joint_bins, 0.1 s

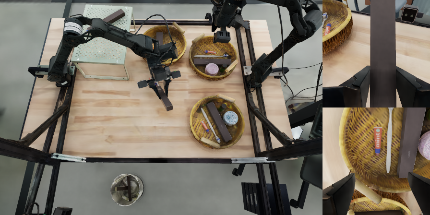R joints -44 86 67 -67 -5 136, 179 -256 133, -1 13 -99, -100 2 2, 63. L joints 4 128 90 -31 56 64, -106 -19 84, -81 -27 -52, -32 95 2, 27. Camera -438 -11 854, 34 0 -94, 0 -100 0

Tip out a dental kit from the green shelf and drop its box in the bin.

128 128 128 128 128 128 200 125 127 129 129 126 123 71
